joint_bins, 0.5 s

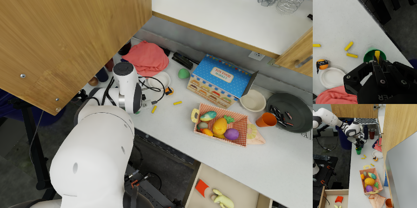R joints 23 16 15 -123 -4 140 -15, 453 348 306, -1 2 -100, -83 56 2, 12. Camera 279 62 1053, 31 24 -92, 61 -79 0

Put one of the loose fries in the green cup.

129 129 127 128 128 128 128 0
